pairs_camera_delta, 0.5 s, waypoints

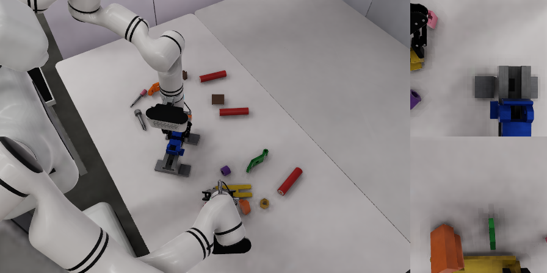R 36 154 1005, -1 -4 100, -100 3 -1, 14. L -83 -1 1038, 0 58 82, -98 -18 12, 34. Camera 935, 0 -57 -82

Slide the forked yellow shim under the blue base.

R: position x=-13 y=-22 z=-63 rotation rx=-0.1 ry=-1.7 rz=-2.9 grip=-14 | L: position x=+0 y=+0 z=+0 rotation rx=+0.0 ry=+0.1 rz=+0.1 grip=-12
